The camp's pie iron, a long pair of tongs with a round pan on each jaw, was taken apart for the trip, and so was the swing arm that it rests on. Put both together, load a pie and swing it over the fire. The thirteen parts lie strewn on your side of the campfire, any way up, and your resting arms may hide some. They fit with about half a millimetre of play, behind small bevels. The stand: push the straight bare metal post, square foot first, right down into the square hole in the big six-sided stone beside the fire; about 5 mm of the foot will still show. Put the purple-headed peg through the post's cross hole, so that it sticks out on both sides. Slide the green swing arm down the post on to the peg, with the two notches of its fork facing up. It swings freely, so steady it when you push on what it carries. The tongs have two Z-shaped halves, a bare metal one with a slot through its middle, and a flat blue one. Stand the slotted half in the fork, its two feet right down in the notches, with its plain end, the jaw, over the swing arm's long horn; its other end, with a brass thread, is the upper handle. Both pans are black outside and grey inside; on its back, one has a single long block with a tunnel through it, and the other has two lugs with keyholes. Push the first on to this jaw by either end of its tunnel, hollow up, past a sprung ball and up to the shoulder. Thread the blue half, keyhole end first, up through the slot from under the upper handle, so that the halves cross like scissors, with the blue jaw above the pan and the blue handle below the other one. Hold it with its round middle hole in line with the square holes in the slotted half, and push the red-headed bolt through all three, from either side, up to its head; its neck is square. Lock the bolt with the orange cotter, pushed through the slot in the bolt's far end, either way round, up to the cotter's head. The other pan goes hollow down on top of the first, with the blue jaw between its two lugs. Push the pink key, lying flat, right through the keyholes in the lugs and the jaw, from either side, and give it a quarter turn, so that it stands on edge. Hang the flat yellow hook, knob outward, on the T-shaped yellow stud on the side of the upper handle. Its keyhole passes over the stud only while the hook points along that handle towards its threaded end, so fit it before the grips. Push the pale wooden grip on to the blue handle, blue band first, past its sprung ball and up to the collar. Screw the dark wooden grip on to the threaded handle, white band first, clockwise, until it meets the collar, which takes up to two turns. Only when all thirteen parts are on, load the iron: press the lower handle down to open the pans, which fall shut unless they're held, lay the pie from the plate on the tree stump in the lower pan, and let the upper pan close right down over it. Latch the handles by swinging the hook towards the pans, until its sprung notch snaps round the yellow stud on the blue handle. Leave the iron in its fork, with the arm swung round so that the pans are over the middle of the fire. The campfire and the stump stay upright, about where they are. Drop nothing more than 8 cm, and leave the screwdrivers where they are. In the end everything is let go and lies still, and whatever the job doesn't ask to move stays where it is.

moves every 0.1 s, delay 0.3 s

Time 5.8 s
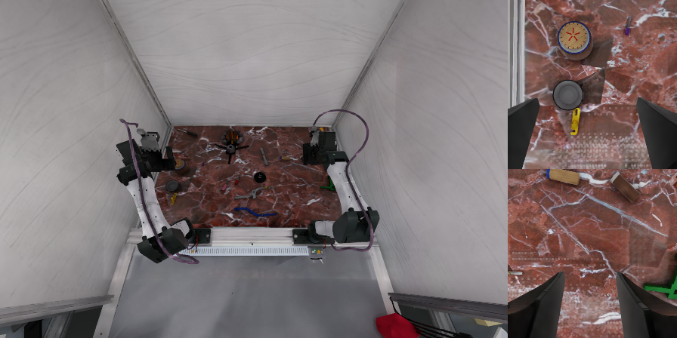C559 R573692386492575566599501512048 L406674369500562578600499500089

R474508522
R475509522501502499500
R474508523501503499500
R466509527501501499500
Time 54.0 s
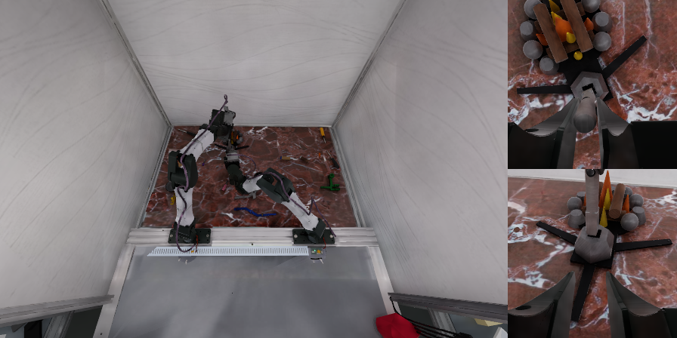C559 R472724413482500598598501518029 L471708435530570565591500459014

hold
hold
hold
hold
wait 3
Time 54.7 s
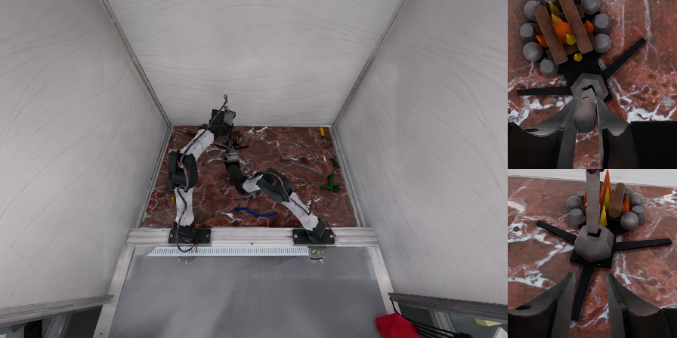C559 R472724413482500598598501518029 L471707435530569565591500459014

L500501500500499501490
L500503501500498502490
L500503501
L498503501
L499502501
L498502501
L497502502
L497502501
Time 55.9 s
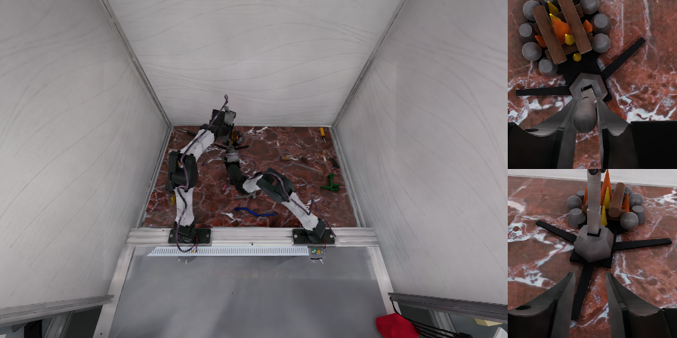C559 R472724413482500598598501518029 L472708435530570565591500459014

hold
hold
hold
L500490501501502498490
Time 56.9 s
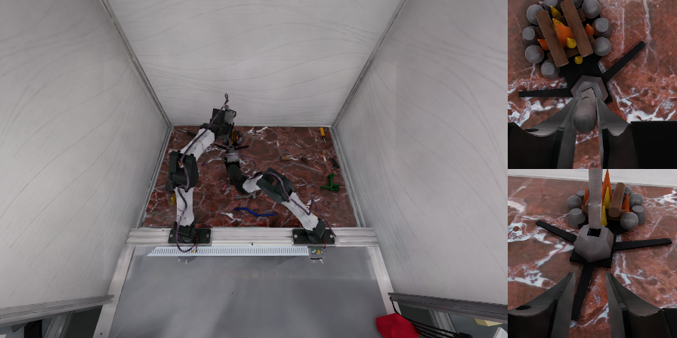C559 R472724413482500598598501518029 L472706436530568567591500459014

L498499497
L498499498
L498498499
L498497500
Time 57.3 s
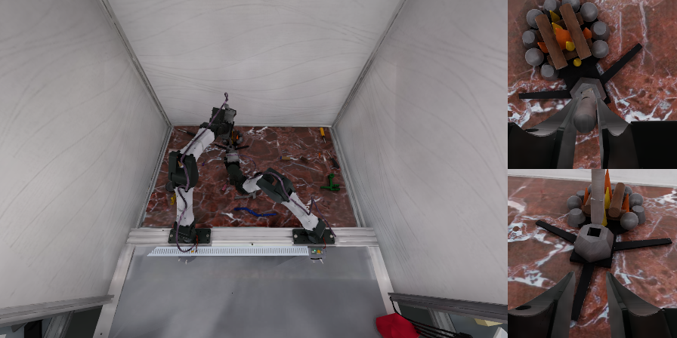C559 R472724413482500598598501518029 L473705436531568566591500458014

L499497501
L500497501
L500497501
L500498501
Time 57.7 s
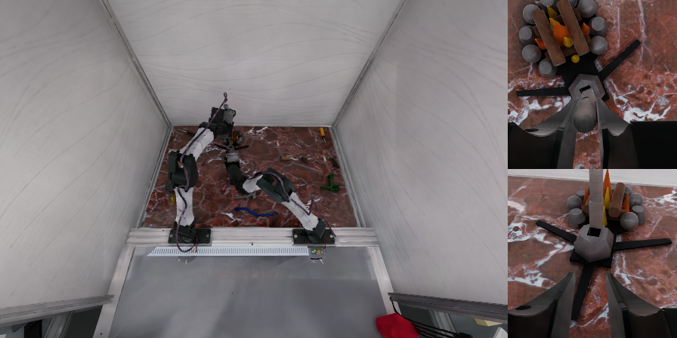C559 R472724413482500598598501518029 L472705435532569565591498458014

hold
hold
L500502500501499501490
L499505500
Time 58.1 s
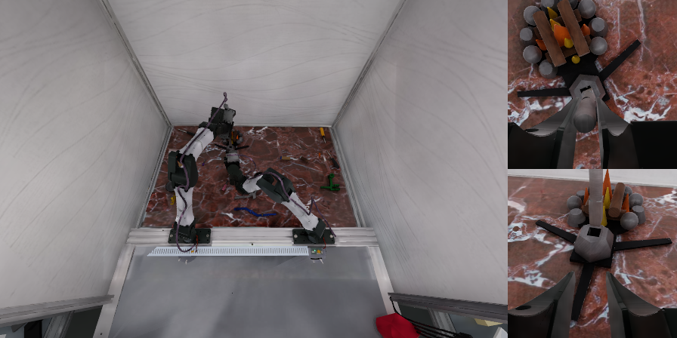C559 R472724413482500598598501518029 L472705435532569565590498457014

L499506500501498501490
L499506500
L499507500
L499507499
L499507498
L499508498
L499508498
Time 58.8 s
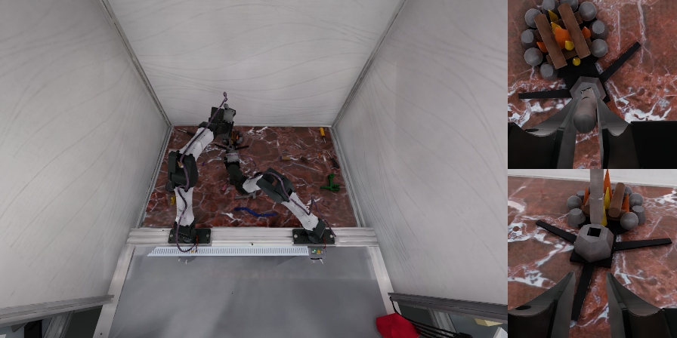C559 R472724413482500598598501518029 L472704436532568566590499457014

L499506498
hold
L501497500
L501496500
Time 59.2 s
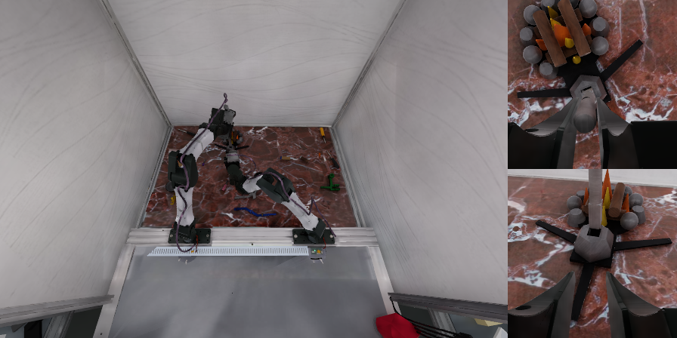C559 R472724413482500598598501518029 L472706435531569565591499458014

L501497500
L500497499
L501497499
L500497499
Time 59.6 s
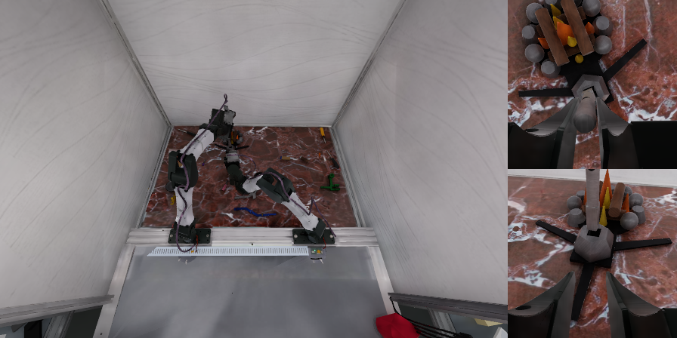C559 R472724413482500598598501518029 L471707436530569566591500459014

L500497499
L500497499
L500497499
L501497499
L500497499
L500497499
L500497499
L500498499
L500498499
L500498499
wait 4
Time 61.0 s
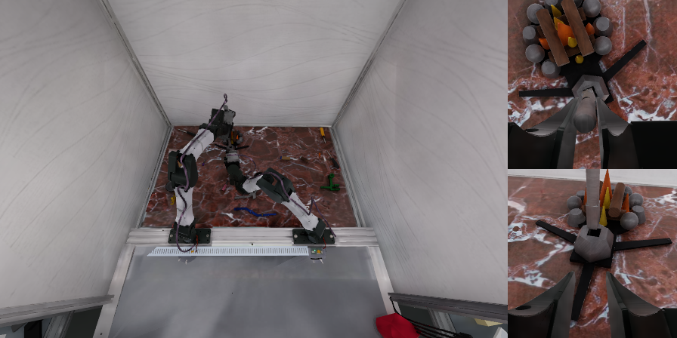C559 R472724413482500598598501518029 L471706436530569566591500459014

hold
L500504500
L500507500499499500490
L500508500
L501509501
L501509502
L501508503
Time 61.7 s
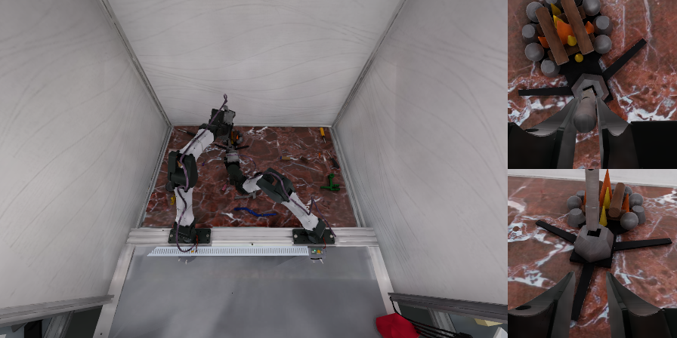C559 R472724413482500598598501518029 L471707435530570565591499459014

L501507504
L501511503
L501513503500501501490
L500500500500500500490
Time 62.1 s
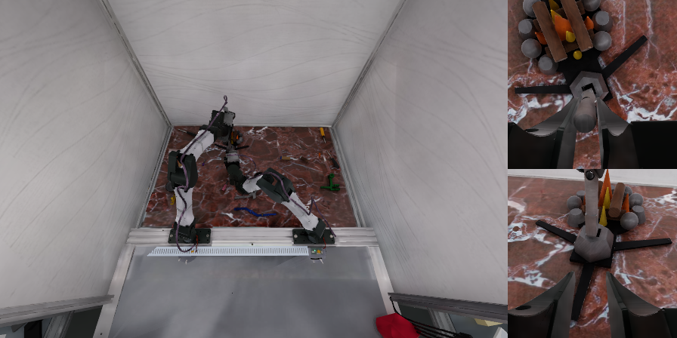C559 R472724413482500598598501518029 L471709435530569566591499459014

L500500500
hold
hold
L503501501499503500490
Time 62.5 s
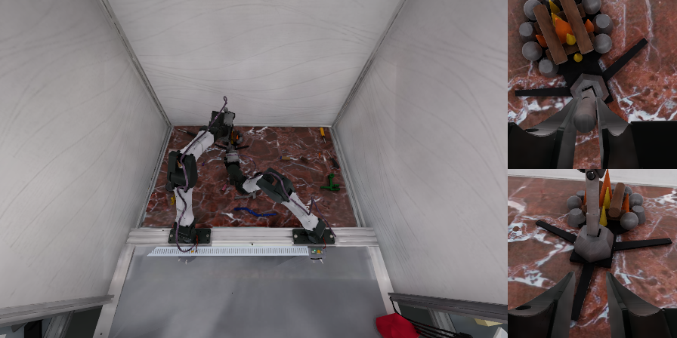C559 R472724413482500598598501518029 L471709435530568566591499460014

L506502502498506501490
L505501502498505501490
L505502503498505501490
L505505504499504501490
L505511503499504501490
L505514504499504501490
L504517503499504501490
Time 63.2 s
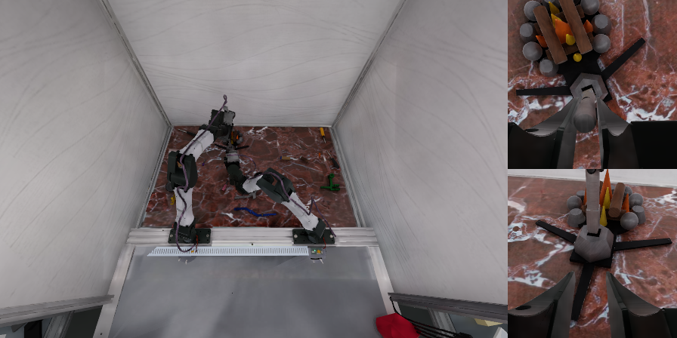C559 R472724413482500598598501518029 L471707435531569566591499459014

L504520503499504501490
L504520503499504501490
L504520503499504501490
L505520504499504501490
L505521504499504501490
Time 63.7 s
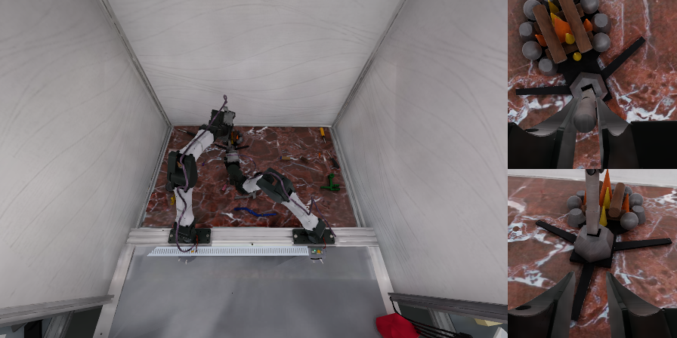C559 R472724413482500598598501518029 L471708434531569565591499459014

L504524503499504501490
L503521503499503501490
L502517503499502501490
L501514502499501501490
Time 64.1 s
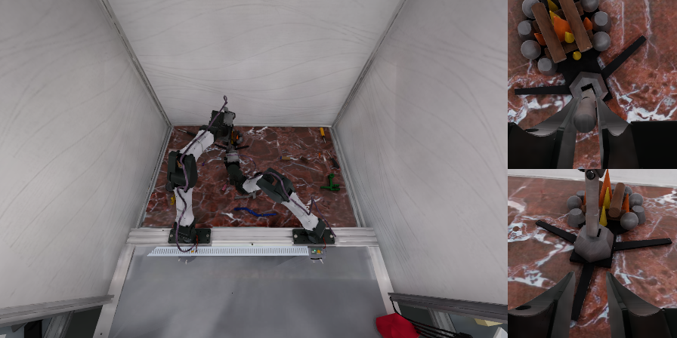C559 R472724413482500598598501518029 L471709434531569566591499459014

L499511502499500501490
L500511502
L499511502
L500511501
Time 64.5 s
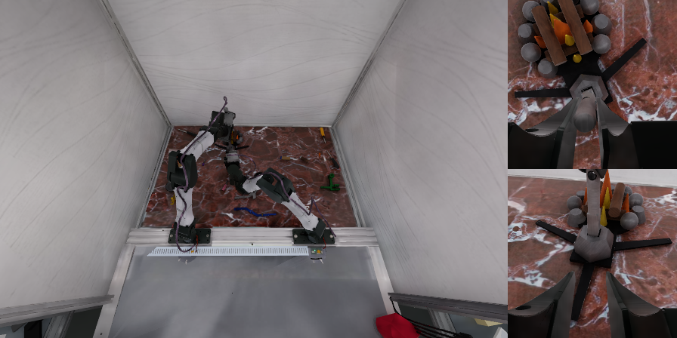C559 R472724413482500598598501518029 L471709435531568566591499458014

L500511501
L500511501
L500511501
L500510501
L500509501
L500509501
L500509501
L500508501
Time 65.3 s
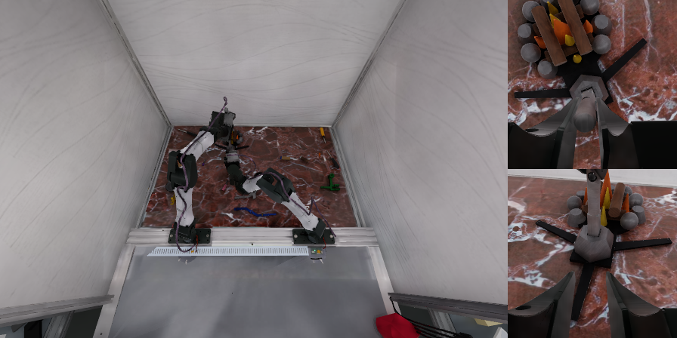C559 R472724413482500598598501518029 L471709435531568566591499458014

L500508501
L500507501
L500505500
hold
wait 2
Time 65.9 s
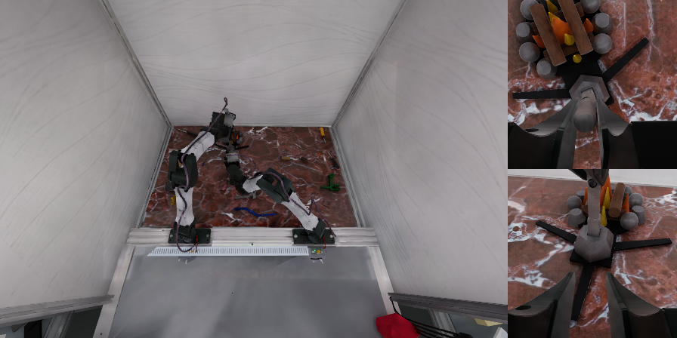C559 R472724413482500598598501518029 L471712435531569566591499459014

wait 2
L500502499
L500505499
L500508499
L500509499499500500490
L500509499
L500511499498500500490
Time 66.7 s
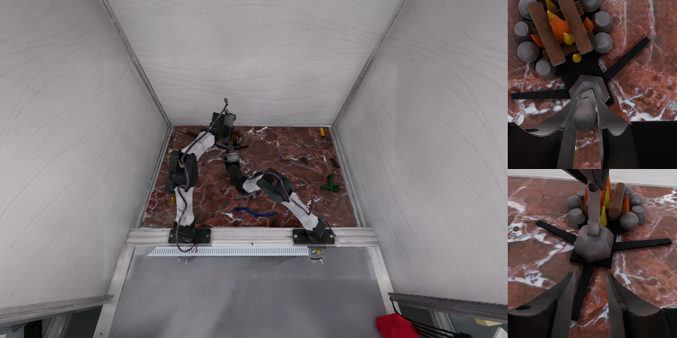C559 R472724413482500598598501518029 L471713435531569566591499458014

L500511499
L500512499
L499513499
L499512499
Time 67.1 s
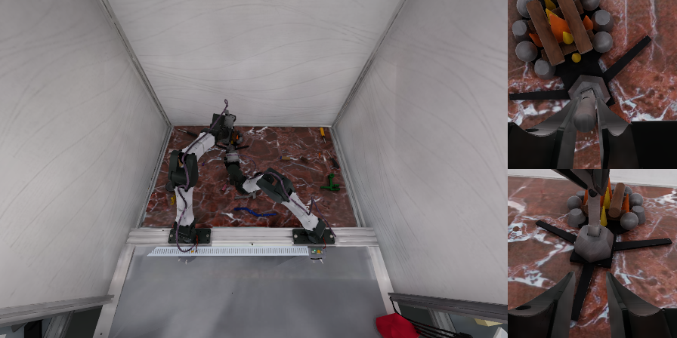C559 R472724413482500598598501518029 L471714435531569566591500458014

L500512499
L500512499
L500513499
L500515499
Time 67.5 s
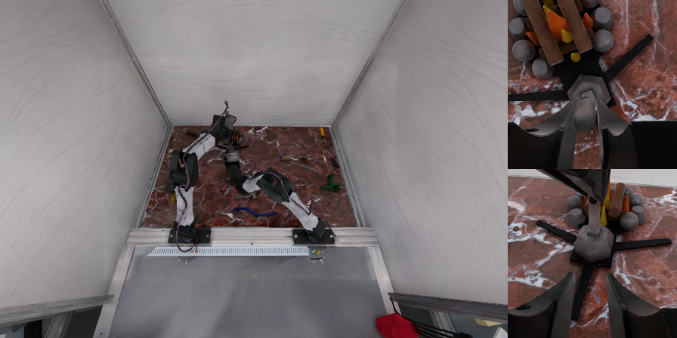C559 R472724413482500598598501518029 L472716435531569566591500458014

L500516498
L500500500500500500490
hold
hold
hold
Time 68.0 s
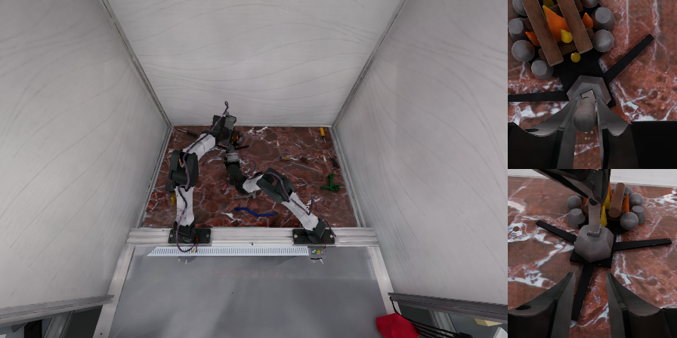C559 R472724413482500598598501518029 L472716435531569566591500458014

L500501500500500500516
L500501500500500500516
L500501500500500500515
hold
hold
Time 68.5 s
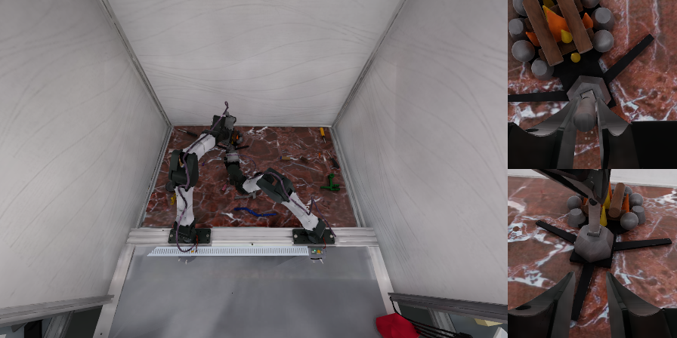C559 R472724413482500598598501518029 L472716435531569566591500458021

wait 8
R504501486499500499500 L494494490499501500500
R509502472 L488489480497502501500
R513501460 L482482474499502500514
R509496452500501503500 L479466474504501498514
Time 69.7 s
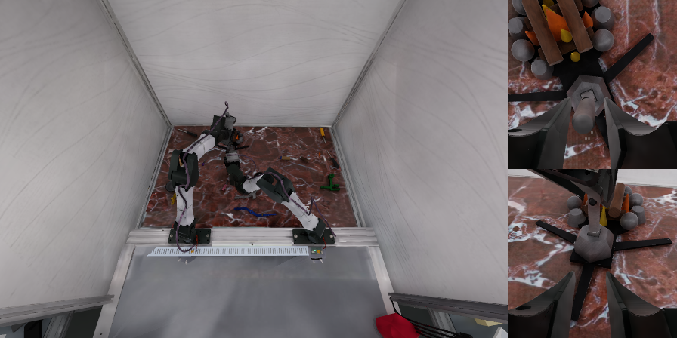C559 R473724413482500598598501518029 L471717435531569566591500458029

R505491455501501506500 L479454480508500497510
R514489461498503505500 L474455483511498496500
R525489467496504504500 L472464483511498496500
R535491470494505502500 L469477477509498496500
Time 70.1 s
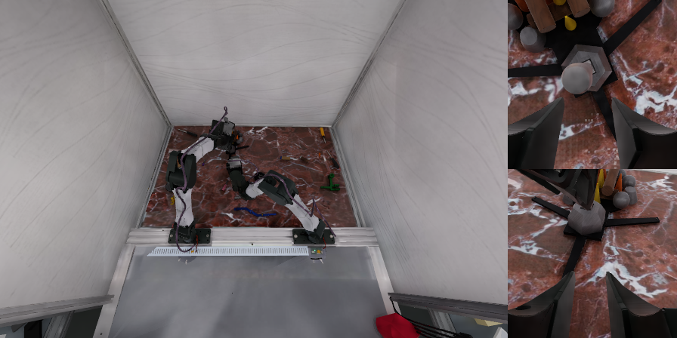C559 R477726402481504598598496519029 L467721427529574561590500457043

R539492476492504501500 L466483477509497496500
R541495480489503500500 L466483479510497496500
R542499484488503499500 L467482481512497495500
R543501487487503498500 L467482482513497496500
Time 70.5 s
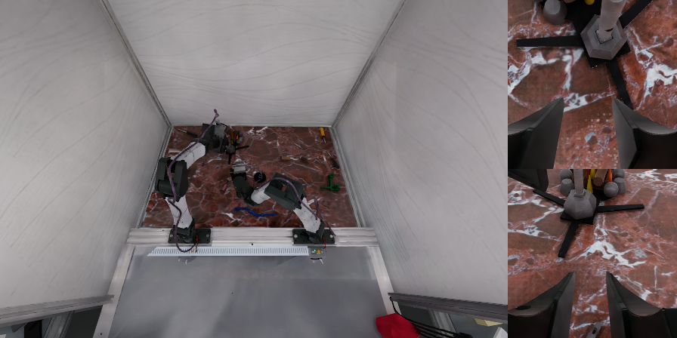C559 R484722392482507598598499518029 L458717419528571565592500460043

R543504488486503497500 L467483482513497496500
R543508489486503496500 L468484483512498496500
R543510487485502496500 L468486484512498496500
R544510486484502495500 L468489484513498496500
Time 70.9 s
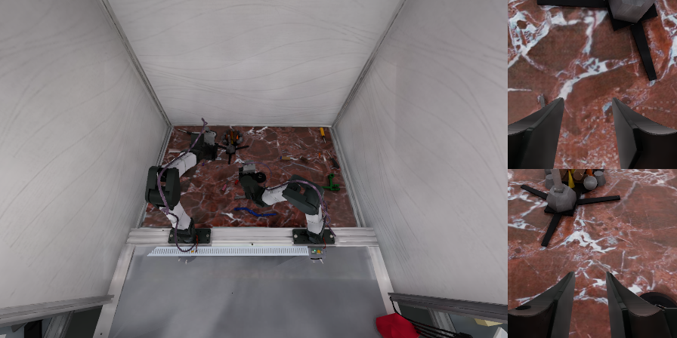C559 R496715386483515597599503517029 L446720410525568569594500466043

R540512486485502495500 L473491486512499497500
R541511486485502495500 L481492490511500497500
R542513485484502495500 L487492495511502498500
R539516486485502494500 L492491498510502498500
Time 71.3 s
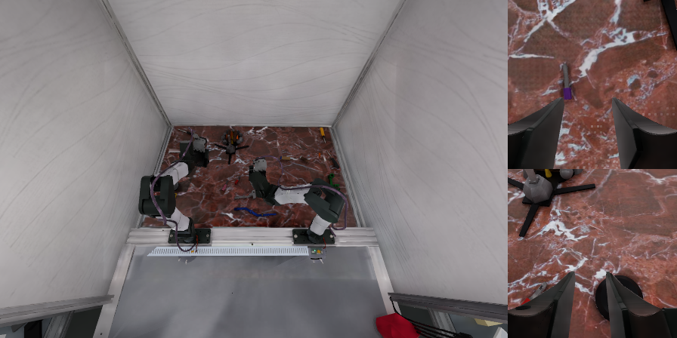C559 R509710383485525596599505514029 L435723402522564574596500471043

R540513485484502494500 L494494502509501498500
R541513484484501494500 L496495508508499498500
R538515485484501493500 L497494511507499499500
R538507487485501494500 L498495510505499498500
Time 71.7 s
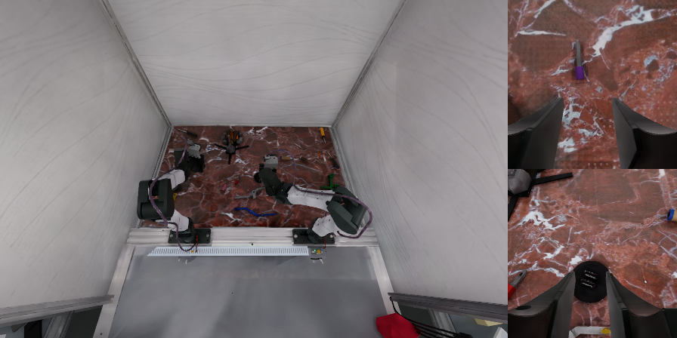C559 R520707380487534593599506511029 L430727398522561576596499473043

R536502488485500494500 L498497506503499498500
R534497490486500494500 L499497504
R535491490487500496500 L499496502
R535491488487500496500 L499497502
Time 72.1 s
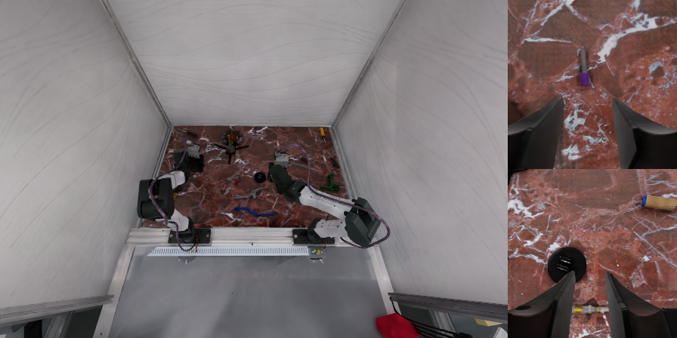C559 R532704377489543590599506509029 L429726400522557579596501473043

R538496486485499495500 L499497501
R540498485484499494500 L499498501
R539497485483498494500
R539496484483498495500
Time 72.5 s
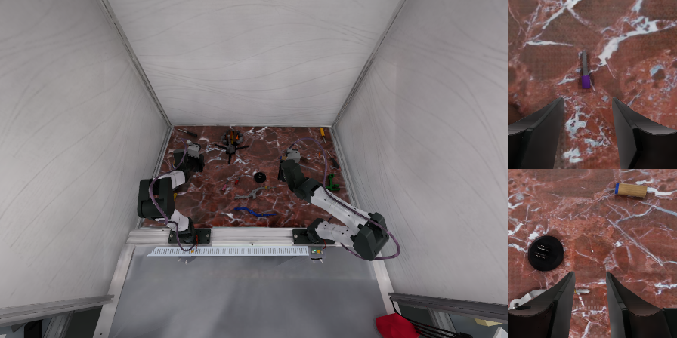C559 R544699374491551586600507506029 L429726400522556580596502473043

R538495483483497495500
R538495482483497496500
R536495483483496496500
R536496484481496496500
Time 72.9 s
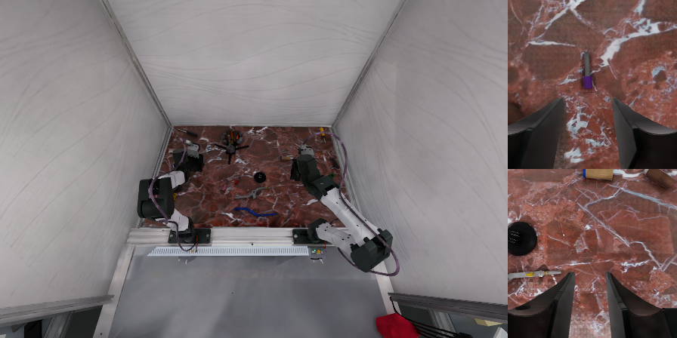C559 R558695370495561579600506502029 L429726401521555580597501474043

R534498485481495497500
R530500487481495498500
R524503489483494499500
R518503490485494499500
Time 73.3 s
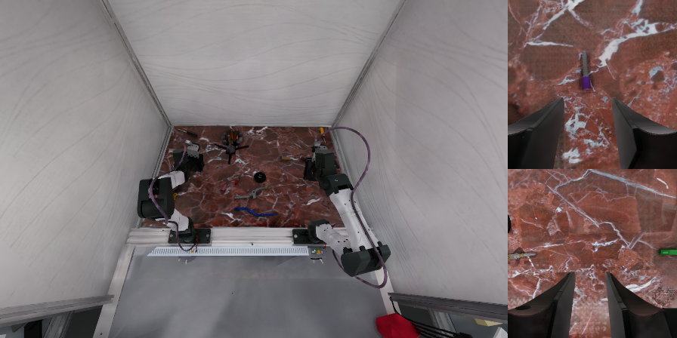C559 R572690366499569572600504498029 L429726401522555580596500474043

R514501493488494500500
R511500496490495500500
R509500500492496500500
R508501503494497499500
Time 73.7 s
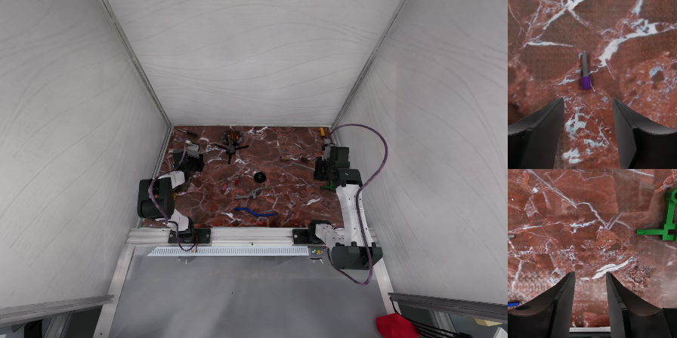C559 R582688362500577563600502497029 L429726401522555580596500474043

R507501505495497499500
R508500506496498499500
R509499507496498499500
R509499508496499499500
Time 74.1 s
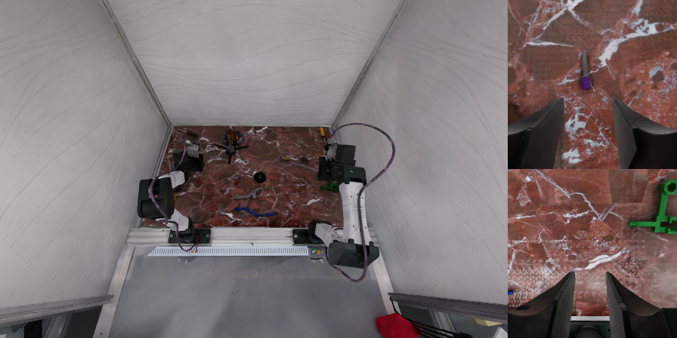C559 R585687360499580560600502499029 L429726401522555580596500474043

R506500508496499499500
R504502507496498500500
R502503507496498500500
R502503507497499500500
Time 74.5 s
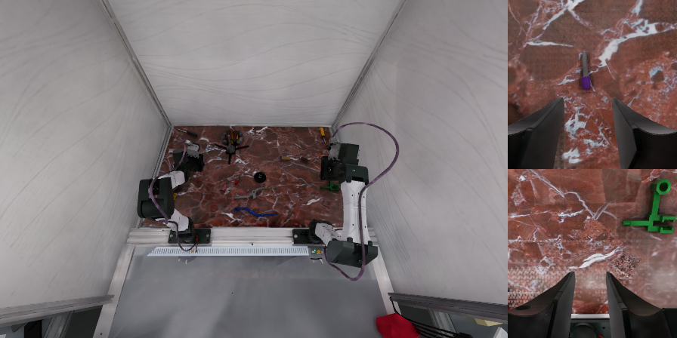C559 R587686360501580560600500499029 L429726401522555580596500474043

R501503508497499500500
R501503508497499500500
R501503507
R501502504
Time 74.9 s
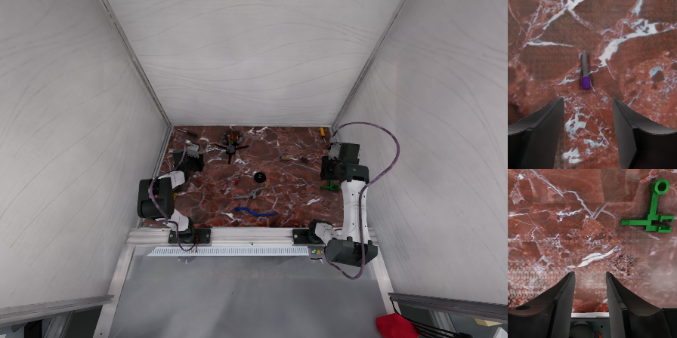C559 R588686360500581559600500500029 L429726401522555580596500474043

hold
hold
hold
hold
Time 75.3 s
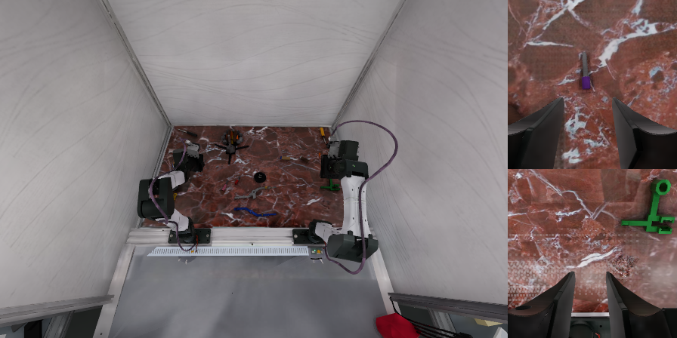C559 R588687362500582557600500500029 L429726401522555580596500474043

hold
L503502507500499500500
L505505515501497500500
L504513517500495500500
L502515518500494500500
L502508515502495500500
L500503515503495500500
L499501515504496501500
